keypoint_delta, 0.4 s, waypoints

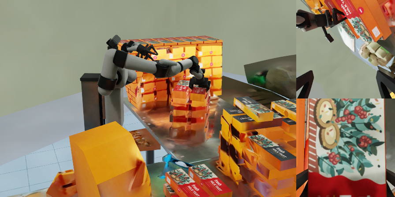R 339 672 2002, 14 87 48, 96 0 -28, 87. L 46 487 2138, 84 47 -26, -19 72 67, 89. Base. Camera 1009, 0 34 94, 100 0 0

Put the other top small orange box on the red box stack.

R500500501495499502504499500 L500500500501497497499504503 B500500500
